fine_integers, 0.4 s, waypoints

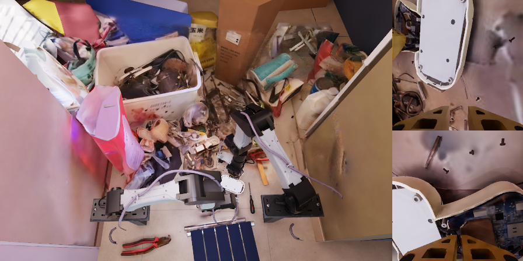R 220 -154 61, -23 10 -97, 78 -58 -25, 2. L 110 -77 101, 46 -31 -83, -83 19 -53, 12. Camera -145 20 1258, 46 1 -89, -2 -100 -2
22014,-15440,6089,-26193,-13247,2342,165,10989,-7744,10140,-17018,22727,-8046,1245

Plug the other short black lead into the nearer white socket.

22047,-15638,5976,-26851,-11873,2440,0,11021,-7760,10142,-16987,22751,-8051,1250
